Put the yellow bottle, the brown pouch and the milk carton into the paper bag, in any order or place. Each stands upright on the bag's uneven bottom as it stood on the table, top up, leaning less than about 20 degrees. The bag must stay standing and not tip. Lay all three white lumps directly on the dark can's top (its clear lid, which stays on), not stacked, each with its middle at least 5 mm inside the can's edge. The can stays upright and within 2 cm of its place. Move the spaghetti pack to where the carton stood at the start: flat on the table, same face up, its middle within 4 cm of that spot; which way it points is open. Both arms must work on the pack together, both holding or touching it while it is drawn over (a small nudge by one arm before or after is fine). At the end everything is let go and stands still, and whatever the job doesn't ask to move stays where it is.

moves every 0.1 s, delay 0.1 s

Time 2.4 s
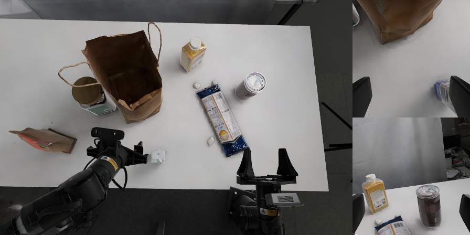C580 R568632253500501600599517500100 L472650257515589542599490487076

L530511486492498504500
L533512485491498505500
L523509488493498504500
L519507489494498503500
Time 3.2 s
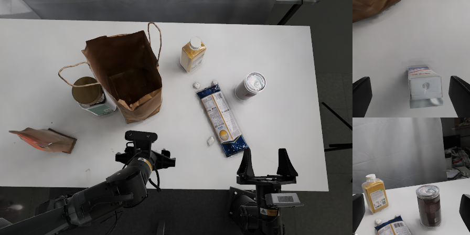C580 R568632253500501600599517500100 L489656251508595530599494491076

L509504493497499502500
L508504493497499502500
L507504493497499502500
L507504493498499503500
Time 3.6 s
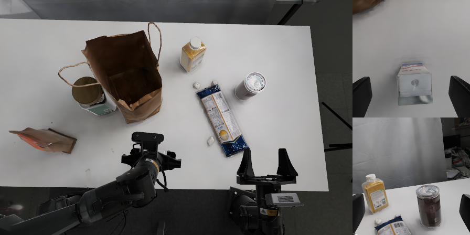C580 R568632253500501600599517500100 L492657249507596528600495492076

L507504493498499503500
L505503494498499502500
L503502496
L501502496
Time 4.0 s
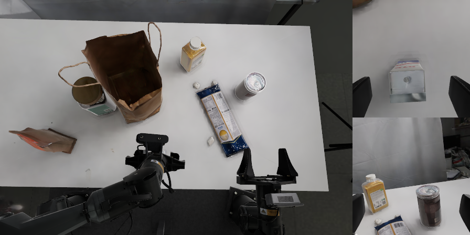C580 R568632253500501600599517500100 L494657248506596527600496492076

L500501497
L500501497
L500501497
L500501497
L500501497
L500501497
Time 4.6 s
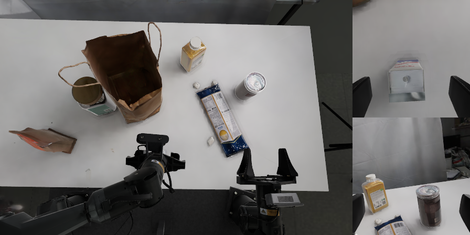C580 R568632253500501600599517500100 L494657248505596527600496493075

hold
hold
hold
hold
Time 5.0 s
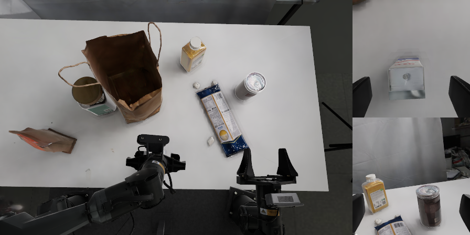C580 R568632253500501600599517500100 L494658247504596526600497493075

hold
L499509501
L497519502500499500500
L497526502
L497528504
L499525506501499500500
L499523507
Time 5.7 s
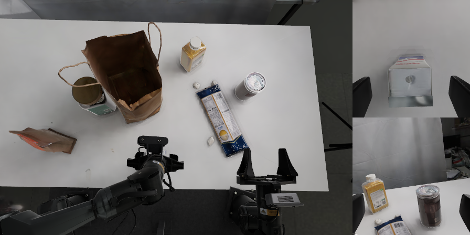C580 R568632253500501600599517500100 L493665247503597524600499494075

L499520507
L499518507
L500512506
L500507505
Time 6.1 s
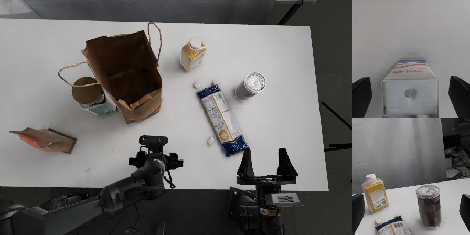C580 R568632253500501600599517500100 L493671247502597525600499495075

L499503504501501499460
L499502504501501499460
L498502504501501500460
L499501504501501500460
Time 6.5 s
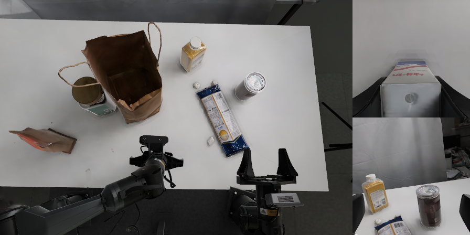C580 R568632253500501600599517500100 L493672248502597525600499496038

L499501504501501500463
L499501504501501500463
L499501504501501500463
L499490504
L500479504501501499490
L501465504
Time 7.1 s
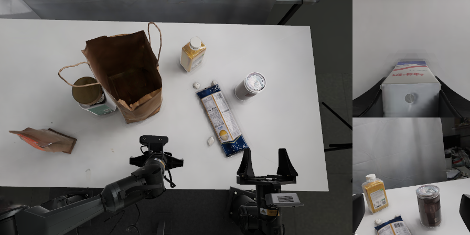C580 R568632253500501600599517500100 L493671248502597525600499495038

L500453504502501497490
L499440508504503494490
L497433512506505491490
L495428518510508488490
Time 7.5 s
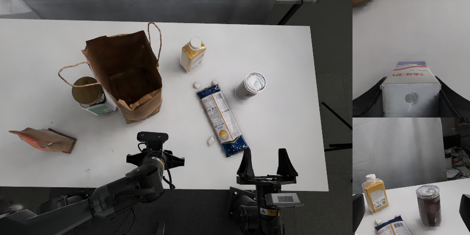C580 R568632253500501600599517500100 L493655251507596528600495492038

L493426522512511487490
L491426526514512487490
L490426528516512488490
L490429528516511489490
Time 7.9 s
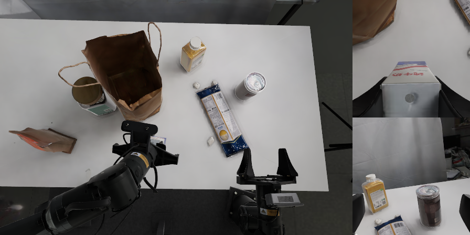C580 R568632253500501600599517500100 L491634259523589539597484479038

L489432527516510490490
L489440525514508492490
L490447523513507494490
L490455523512506495490
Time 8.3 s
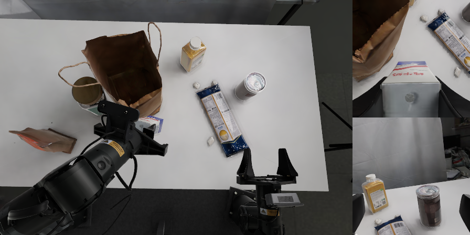C580 R568632253500501600599517500100 L488616269533581549593481468038

L489460524511505496490
L488464528510504498490
L487467532511504499490
L488478537510504502490
